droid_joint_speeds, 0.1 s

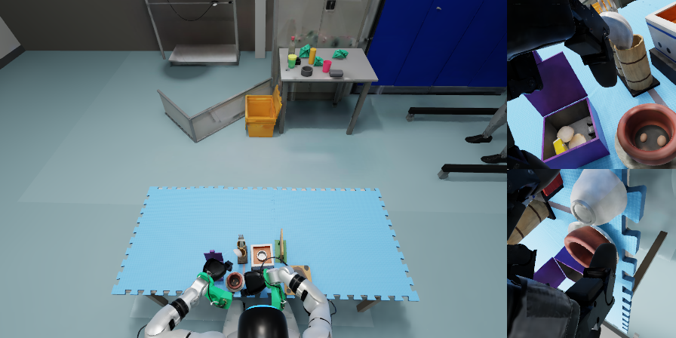R joints -46 -19 55 27 -87 -47 -23, 242 38 52, 23 11 -97, -47 88 -1, 69, tips -6 41 136, -8 121 134, -43 38 56. L joints -27 76 -53 -17 19 7 1, 261 168 107, 5 4 -100, -72 70 -1, 82, tips 4 -37 135, 1 -130 137, -38 -38 67. Camera -45 6 1182, 64 2 -77, -1 -100 -3

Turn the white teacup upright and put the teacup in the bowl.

[-0.09, 0.21, 0.15, 0.52, -0.27, 0.15, -0.44, 0.28, 0.000, 0.000, 0.000, 0.000, 0.000, 0.000, 0.000, 0.000, 0.000, 0.00, 0.00, 0.00, 0.00, 0.00, 0.00, 0.00, 0.15, 0.000, 0.000, 0.000, 0.000, 0.000, 0.000, 0.000, 0.000, 0.000]
